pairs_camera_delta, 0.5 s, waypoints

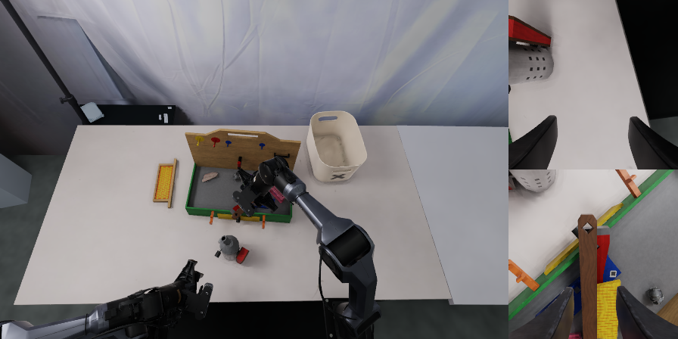R -14 94 908, -29 42 86, -68 -73 13, 35. L -170 337 804, 25 21 94, -29 95 -14, 61. Camera 988, 2 -48 -88

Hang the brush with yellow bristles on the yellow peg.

R: position x=-5 y=+9 z=+3 rotation rx=-1.2 ry=-0.2 rz=-1.2 grip=-1 | L: position x=+0 y=+0 z=+0 rotation rx=+0.0 ry=-0.3 rz=+0.2 grip=+1
